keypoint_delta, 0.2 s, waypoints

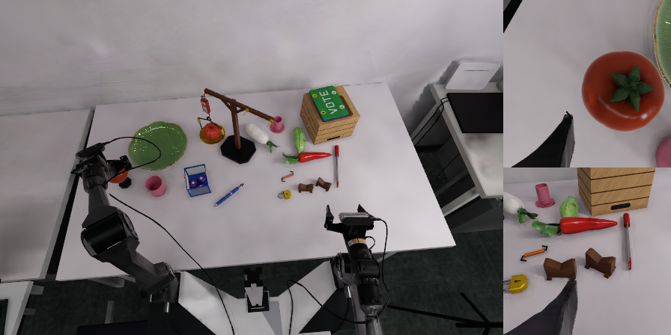R 284 902 341, -2 36 93, 100 3 1, 99. L -520 890 485, -23 88 41, 87 0 50, 98. Camera 1034, -2 87 49, 100 3 0

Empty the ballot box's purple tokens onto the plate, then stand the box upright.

R500500500500500500500500500 L499493498502500505495499499
